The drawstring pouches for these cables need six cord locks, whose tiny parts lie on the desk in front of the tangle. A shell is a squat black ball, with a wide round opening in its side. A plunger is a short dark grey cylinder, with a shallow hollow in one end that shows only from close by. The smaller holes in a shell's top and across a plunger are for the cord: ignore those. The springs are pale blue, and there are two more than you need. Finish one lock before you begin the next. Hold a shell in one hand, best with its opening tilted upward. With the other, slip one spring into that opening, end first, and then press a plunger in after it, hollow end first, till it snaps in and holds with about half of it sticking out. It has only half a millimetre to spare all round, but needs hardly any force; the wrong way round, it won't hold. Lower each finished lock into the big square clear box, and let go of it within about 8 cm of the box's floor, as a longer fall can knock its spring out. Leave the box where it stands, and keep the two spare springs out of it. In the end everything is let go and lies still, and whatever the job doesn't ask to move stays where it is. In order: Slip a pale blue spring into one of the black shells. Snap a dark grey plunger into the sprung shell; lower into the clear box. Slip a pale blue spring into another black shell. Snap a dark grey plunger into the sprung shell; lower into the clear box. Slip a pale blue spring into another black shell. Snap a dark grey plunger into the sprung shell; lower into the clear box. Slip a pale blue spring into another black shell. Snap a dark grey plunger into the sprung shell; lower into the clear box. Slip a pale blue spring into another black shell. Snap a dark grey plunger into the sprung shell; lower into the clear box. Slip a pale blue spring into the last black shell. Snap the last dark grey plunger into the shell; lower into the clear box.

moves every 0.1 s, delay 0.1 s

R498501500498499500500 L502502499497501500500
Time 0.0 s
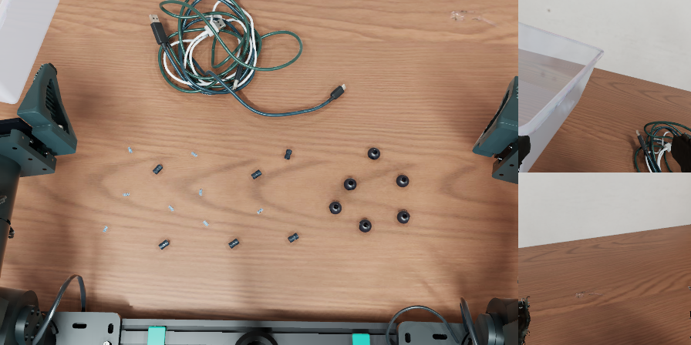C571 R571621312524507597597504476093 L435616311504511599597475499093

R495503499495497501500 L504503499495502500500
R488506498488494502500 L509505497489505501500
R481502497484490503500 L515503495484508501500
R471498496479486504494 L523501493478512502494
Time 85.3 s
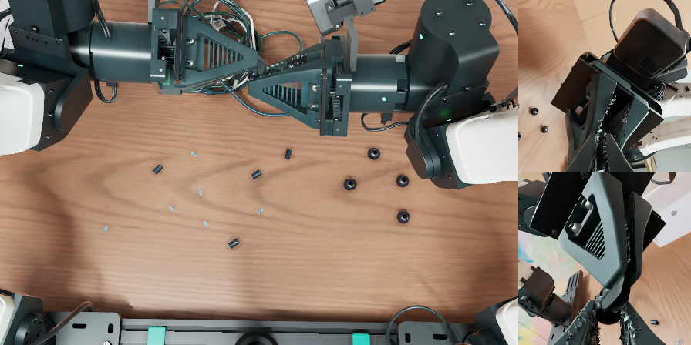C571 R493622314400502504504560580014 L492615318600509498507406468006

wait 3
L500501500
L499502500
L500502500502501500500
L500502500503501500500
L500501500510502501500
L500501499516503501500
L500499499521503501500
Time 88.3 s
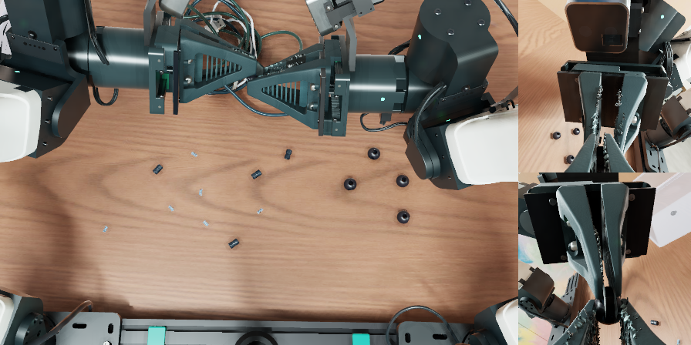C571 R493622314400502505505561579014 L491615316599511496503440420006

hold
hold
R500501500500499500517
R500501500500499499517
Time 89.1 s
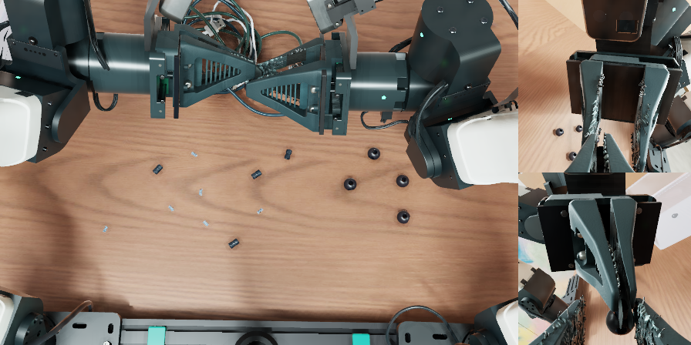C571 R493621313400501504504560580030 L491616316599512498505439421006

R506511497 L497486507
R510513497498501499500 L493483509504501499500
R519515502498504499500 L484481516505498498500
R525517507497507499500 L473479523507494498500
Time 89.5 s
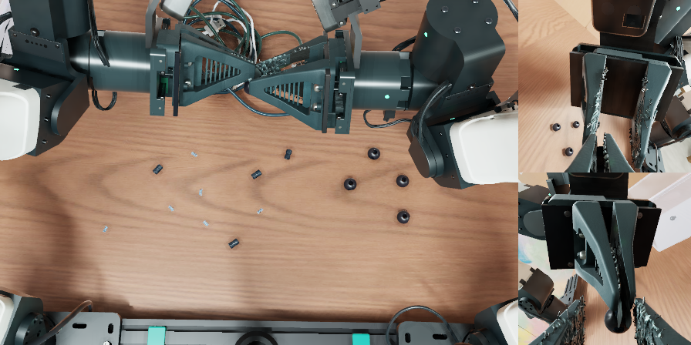C571 R494620314400501506505558581030 L490617317599513497507435424006

R524520508497509496500 L466480526507487501500
R520523505496510494500 L463481525507483504500
R517525501499511490505 L456481528508475512500
R516522500504513487505 L449483533507468518500
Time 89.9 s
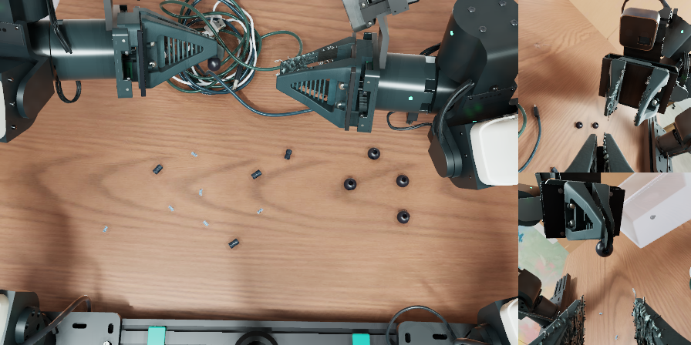C571 R501624317401505513513561578031 L480616322598518512521432429006

R516523500509513481500 L444483536509464526500
R517526500511512477500 L440483538508462530500
R517528500514509472500 L435485537506462534500
R517528501516506469500 L430486537504462537500
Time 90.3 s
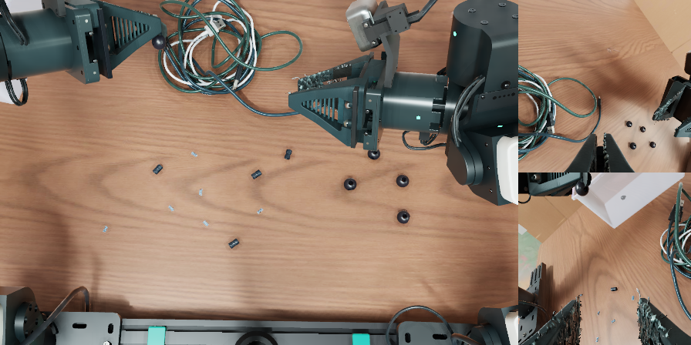C571 R505631314406523523533558574034 L466615328581542541559440445006

R517526502519499463500 L423487535500463539500
R516524501520494459500 L417486534497463539500
R517525499520486456500 L408487534492464537500
R519527498519482455500 L402492533486465535500
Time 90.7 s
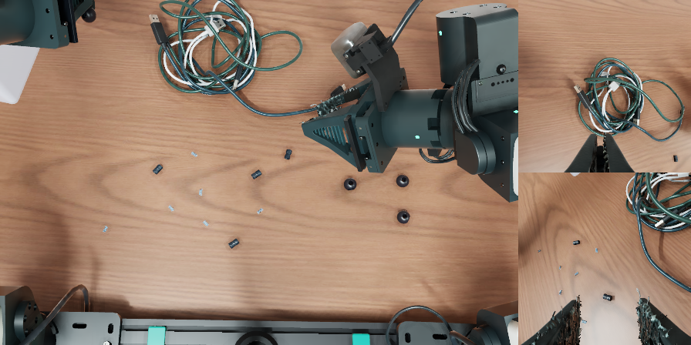C571 R511640311419554523549539578034 L448614336542570558591467475006

R521527498517477455500 L400496532482469527500
R523530496513474455500 L401495531481472520500
R524532495509471456500 L405499530481475511500
R525531493507469458500 L410503529481478505500
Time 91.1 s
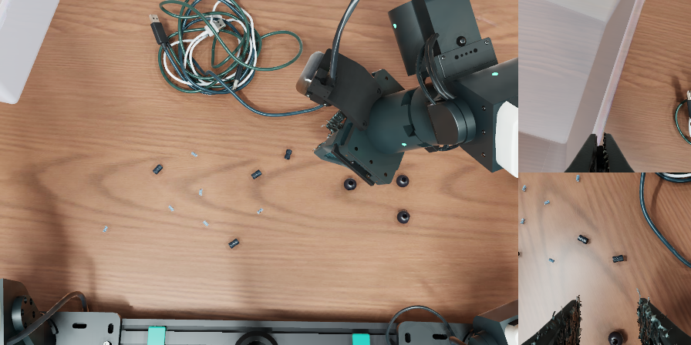C571 R516646307445583514539511591034 L421616346505590543599489511006

R524529494505470463500 L422511526483482500500
R523527494503470466500 L433518525485484498500
R521526495500473471500 L453528521488489497500
R518525495499476474500 L467535519490493497500
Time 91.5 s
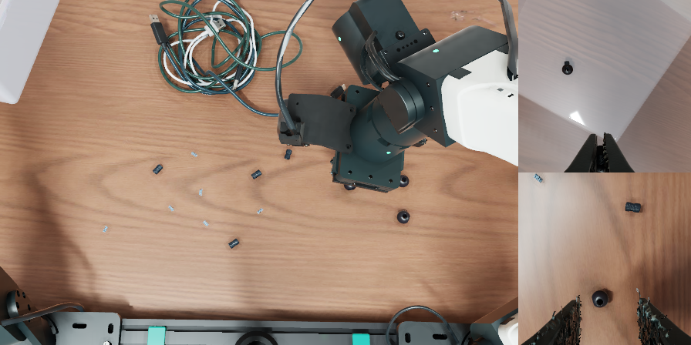C571 R521653304475597503511499599034 L398623355499598519595494532006

R516525496499480479500 L480544515491496497500
R514524495498483482500 L485550513491497497500
R512520496498489487500 L488550510493497498500
R509517497498493490500 L488546509494497499500
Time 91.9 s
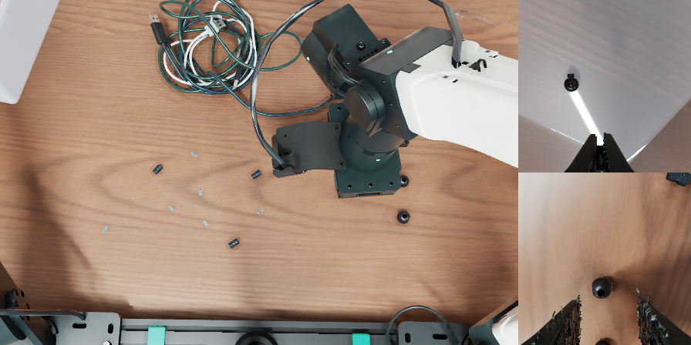C571 R524659303493600499492501600034 L394639360504600505594495535006

R507512497499496493500 L488535509497497500500
R505510497499497495500 L489529509498497500500
R505508496498497496500 L489518509
R506508495498498496500 L489511509502497501500
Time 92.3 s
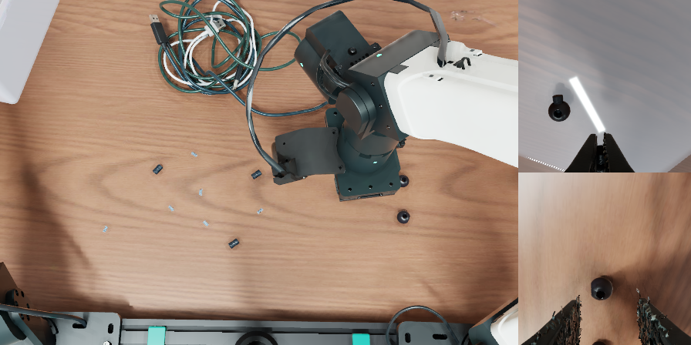C571 R525661304496600499489501599034 L393653360506600497594495535006

R506508495498498496500 L490503508502497502500
R506508495498499496500 L490501507502497502500
R505507495498499496500 L490500507502497502500
R504506495498499497500 L491500506502497501500
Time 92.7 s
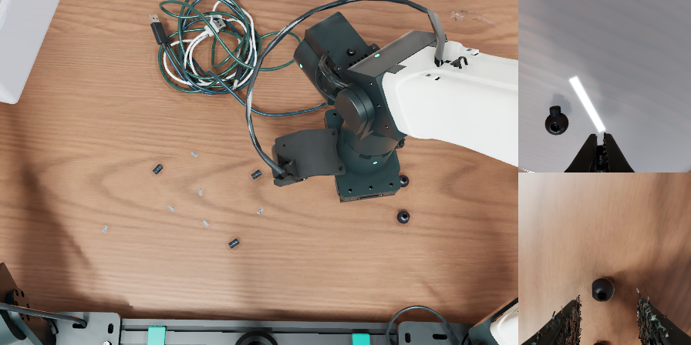C571 R525662303498600498488502599034 L393655361506600497594495535006

R503504496 L491500506502497501500
R503503497 L491500505502497501500
R502502497 L493500503502497501500
R502501497 L494500502
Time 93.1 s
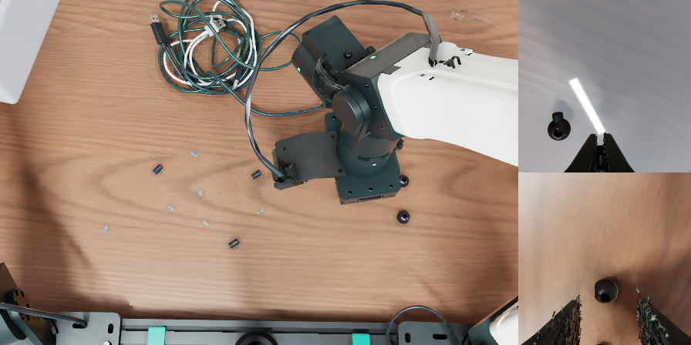C571 R526662303499600497487503599034 L392655362506600498593495536006

R501501498 L497500502
hold
hold
hold
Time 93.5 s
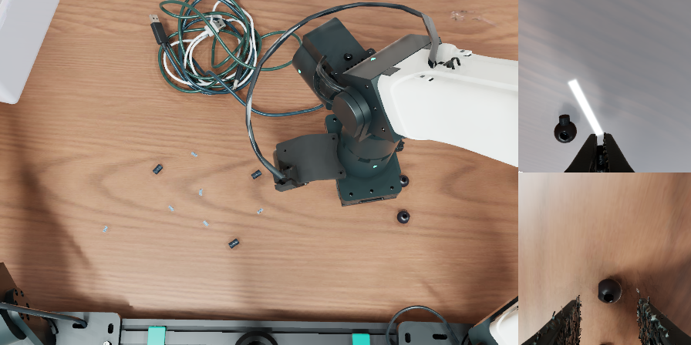C571 R526663303500600497487503599034 L391655362505600499593495537006

hold
hold
R500500500500497500500 L500500500500501500523
R500500500500495500500 L500500500500501500523
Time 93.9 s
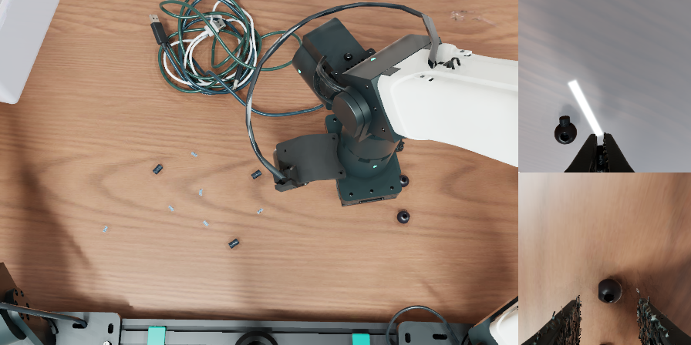C571 R526663303500600497487503599034 L391655363505600499593495538010

R500500500500487500500 L500500500500501500513
R500500500500480500500
R500500501500470500500 L500495500
R499499501500463500500 L500489499501500501500
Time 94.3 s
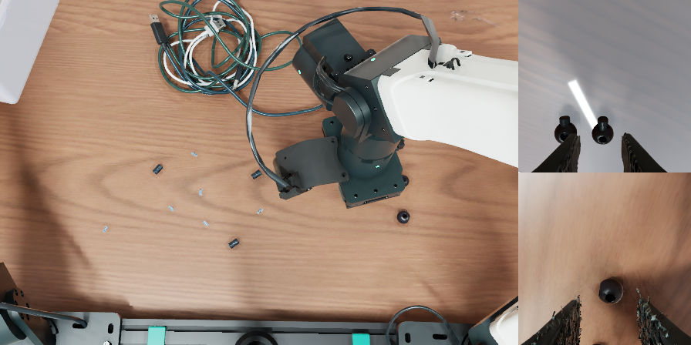C571 R526663303500600496474504597034 L391655363505600499593495538028

R499499501500461500500 L501474497503500501500
R499499501500460500500 L503460494504501502500
R499499501500464501500 L504438493509501504500
R499499502501467501500 L504418493513501506500
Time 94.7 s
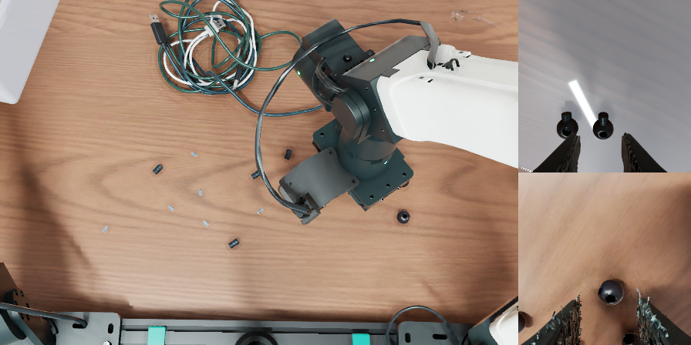C571 R526663303501600496442504581034 L391652363505600500593496537028

R499499502501473501500 L505413488515501506500
R499499502501477501500 L507422483513502505500
R499498503501484501500 L514438469508506503500
R499498503502488501500 L520449456504511502500
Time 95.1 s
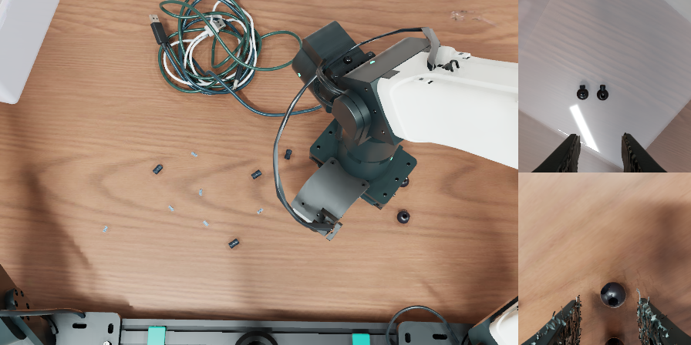C571 R525663303502600495422505563034 L392627361498599517593496536028

R499498503502493501500 L528458440500519501500
R499498503502496501500 L533462431499525500500
R498497503 L541476428497529499500
R498497503 L548490429496531497500
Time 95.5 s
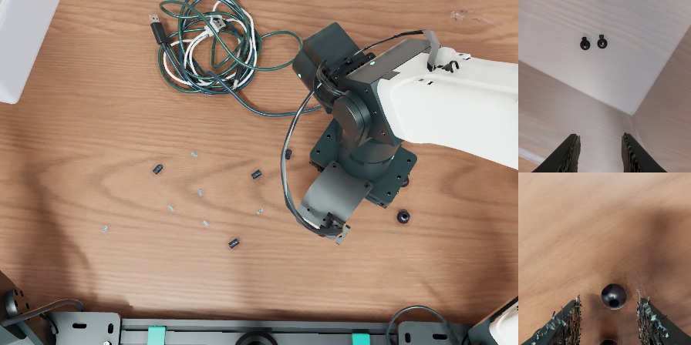C571 R525664303502600495418505557034 L398614342498599516598498522028

R499497503 L555508434495531496500
R499497502 L560520439495530496500
R499497502 L565530445495529496500
R499498502 L563534450496527497500
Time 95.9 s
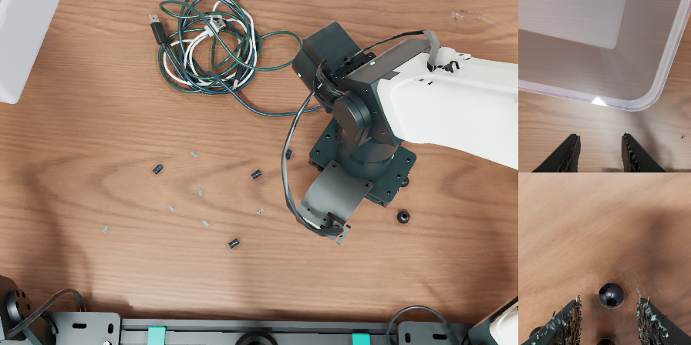C571 R525663303502600496417504556034 L412617320503600508600498494028

R499498501 L561540452496524497500
L559543452496522498500
L554546453496520499500
L550548454495517500500
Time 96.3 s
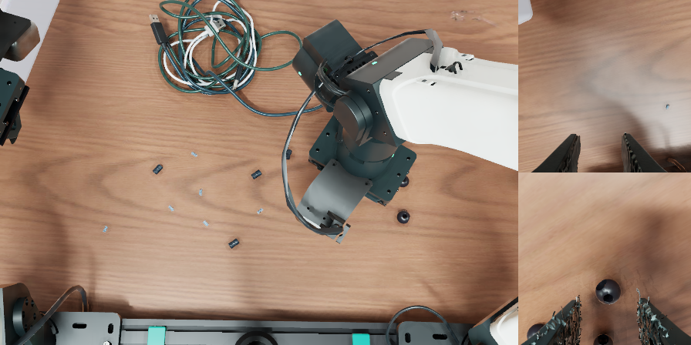C571 R525663304501600497417503556034 L431630306505600503594496466028

L541548458495513500500
L534547460495510501500
L524543467497506501500
L518540472497505502500
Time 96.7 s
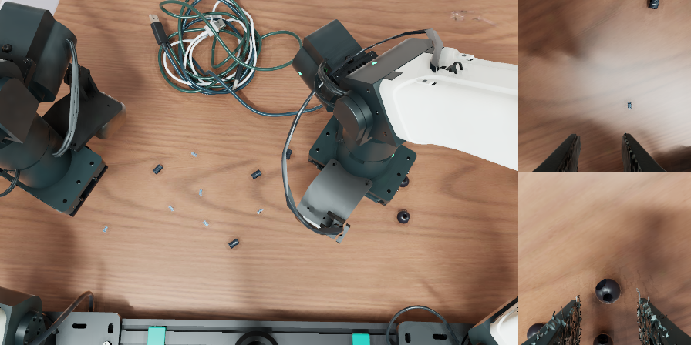C571 R525663304501600497417503556034 L446646294505600498586495449028

L509535478497502502500
L503532482497501502500
L498525485497500502500
L497518486497500501500
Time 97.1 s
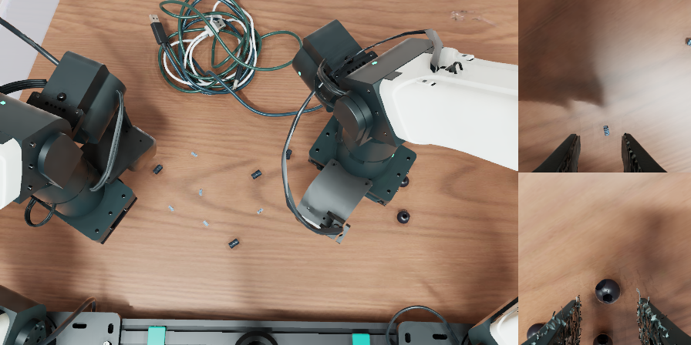C571 R525663303501600497417503556034 L450656291504600498584496445028

L497511488497500501500
L498507488497500501500
L498506489
L498505490
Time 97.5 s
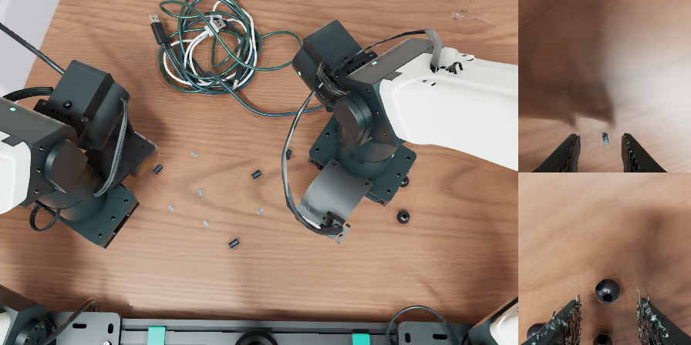C571 R525663303501600497417503556034 L450658290503600497584496446028

L498505490
L498505490
L499504492
L500501495
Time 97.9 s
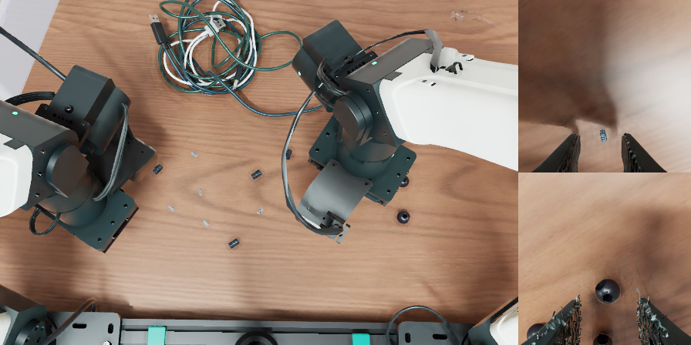C571 R525663303501600497417503556034 L449660288502600496584496446028

hold
hold
hold
hold
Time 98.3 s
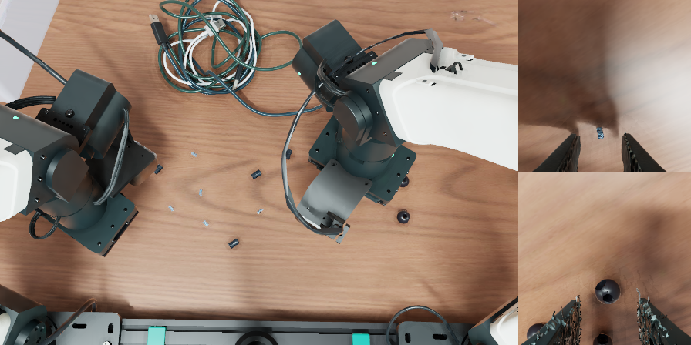C571 R525663303501600497417503556034 L449660288502600496584496446028

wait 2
R500504500 L500502501500495500494
R500508499 L500503502500491500494
R500510498 L500504504500488500495
R500511497 L500505504499488500500
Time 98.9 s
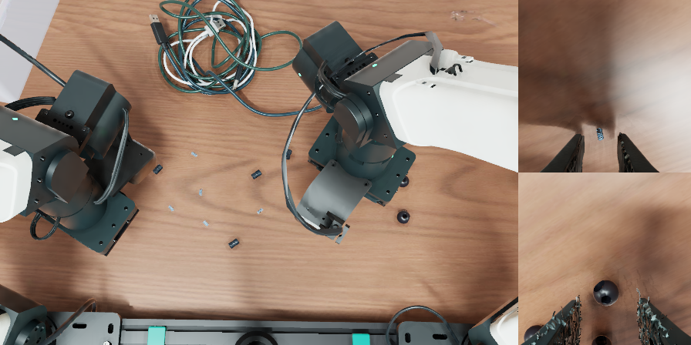C571 R525663304501600498417502556034 L449660288503600497586496449022

R501512498 L499507502499491500500
R502513497 L500507502499494500500
R502513497497500498500 L500507500499497500500
R502511497497500498500 L499507499
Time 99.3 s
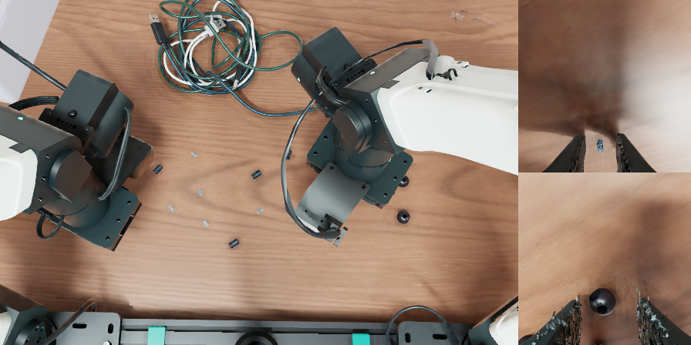C571 R524665304500600499417501556034 L450661289503600497590496456020

R502509498 L499505499
R502507498 L499504499
R502507498 L499503500
R502507498 L499503500
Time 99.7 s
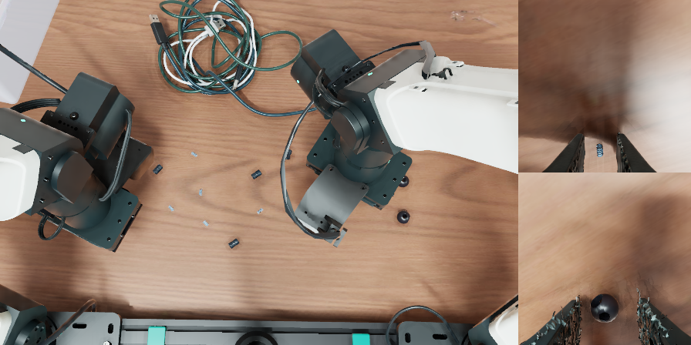C571 R524666304501600498417501556034 L450662289503600497590496456020

R502507498 L499503500
R502505498 L499503500
R501503499
hold
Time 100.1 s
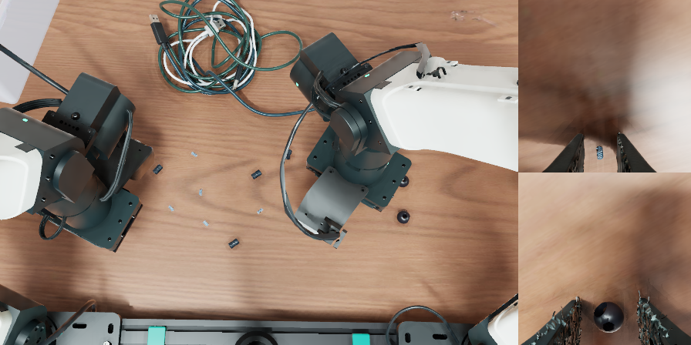C571 R525668303502600497417503556034 L450663289503600497590496456020

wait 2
R500501500500500500494
R500501500500500500494
R501501499500500500489
R501501499499500499489
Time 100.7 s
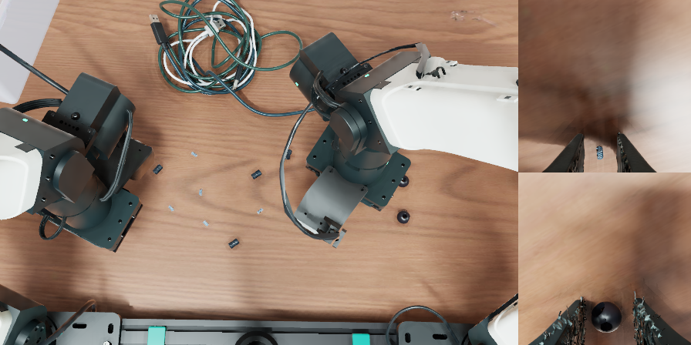C571 R525668303501600497417503556028 L450663289503600497590496456020

R501501499499500499489
R501501499499500500489
R501501499499500500491
R501501498499500499492
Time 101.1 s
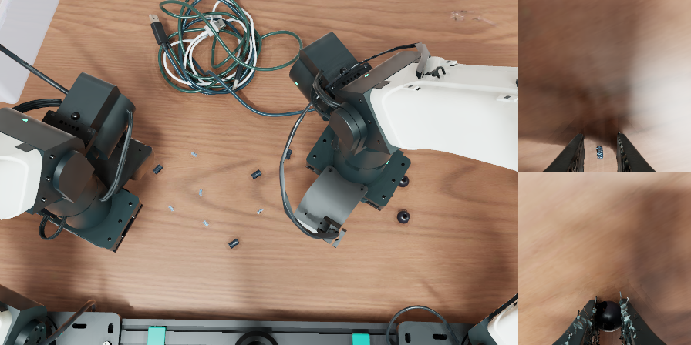C571 R525668304502600498417503556014 L450663289503600497590496456020

R500499499499500499495
R499497500499500499495
R499497502500504500504
R499497502500509500500
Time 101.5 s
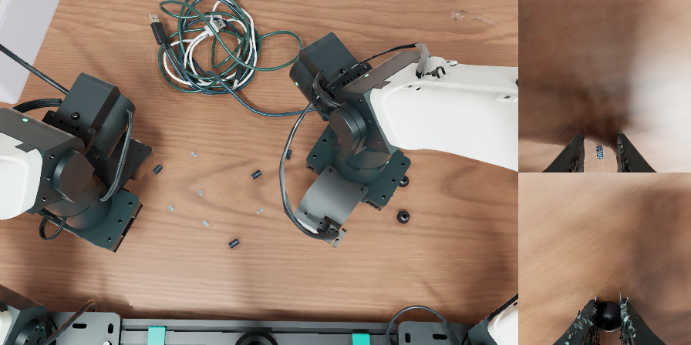C571 R525668304502600498417503556014 L450663289503600497590496456020

R499497502500523500500
R499497501500534500500
R498497501500546500500
R498497502500553500500
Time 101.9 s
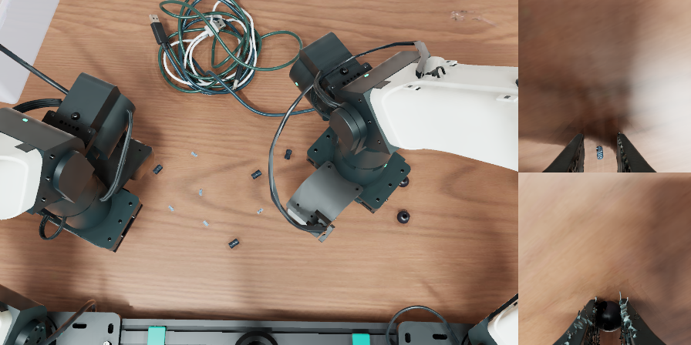C571 R525668303501600498430502572014 L450663289503600497590496456020

R498497502500552500500
R498497502500549500500
R498497502500538500500
R498497502500529500500
